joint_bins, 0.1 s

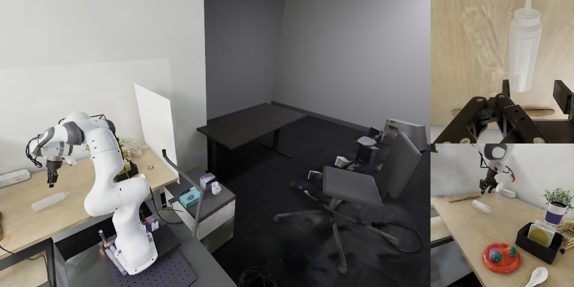R joints -6 34 26 -99 15 134 -93, 636 268 140, -5 42 -90, -99 -11 0, 55. Camera -762 91 958, 68 -56 -48, -64 -77 0

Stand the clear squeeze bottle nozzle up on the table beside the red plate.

132 133 127 129 127 132 130 197
